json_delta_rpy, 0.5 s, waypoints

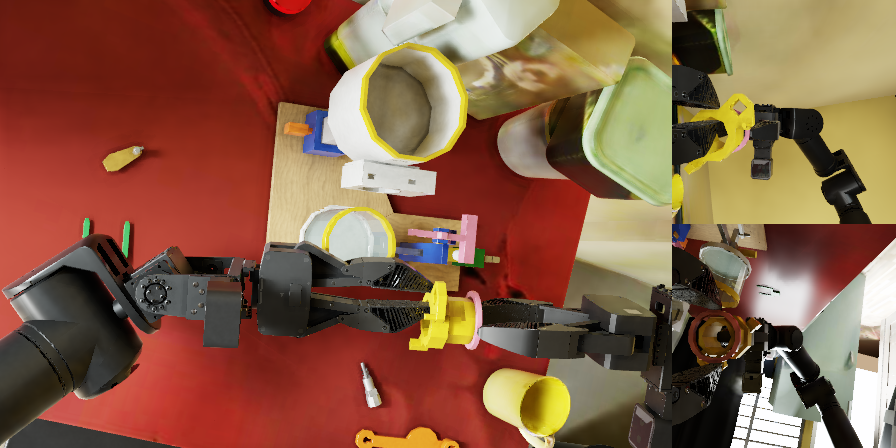R 399 -65 250, -22 93 -29, -25 24 94, 55. L 409 -10 239, 22 -93 29, -95 -27 -16, 10. Camera 366 336 868, 12 -35 -93, 28 -89 37

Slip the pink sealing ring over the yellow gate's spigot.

{"right": {"position": {"x": -2.2, "y": 6.3, "z": -1.4}, "rotation": {"roll": -0.1, "pitch": 0.0, "yaw": 0.2}, "grip": 0.16}, "left": {"position": {"x": 0.0, "y": 0.0, "z": -0.2}, "grip": 0.00}}
